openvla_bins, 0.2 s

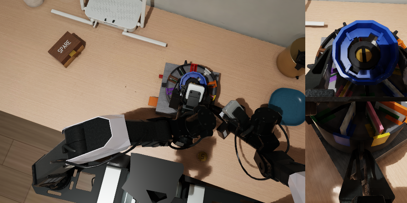R 190 25 848, -62 -48 62, 70 -70 16, 6. L 120 -47 812, 23 -77 59, 97 25 -5, 79. Camera 929, 0 -22 -98

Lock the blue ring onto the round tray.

128 128 128 128 128 128 0 128 127 129 118 124 129 103
